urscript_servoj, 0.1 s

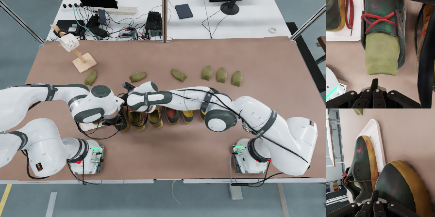R joints 55 76 30 -52 44 168 8, 302 365 87, -9 84 -54, 0 -54 -84, 0. L joints -60 -29 7 -171 3 129 -73, 141 324 141, -15 16 -98, 28 -94 -19, 0. Camera -48 16 931, 35 1 -94, 0 -100 -1
servoj([0.9614, 1.3197, 0.5193, -0.8998, 0.7715, 2.9334, 0.1321]) # right
rq_move(255) # right
servoj([-1.0535, -0.5019, 0.1251, -2.9787, 0.0554, 2.2578, -1.2785]) # left
rq_move(255) # left

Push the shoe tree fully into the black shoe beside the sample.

servoj([0.9550, 1.3279, 0.5281, -0.9127, 0.7752, 2.9363, 0.1152]) # right
servoj([-1.0504, -0.4840, 0.1292, -2.9793, 0.0591, 2.2800, -1.2739]) # left
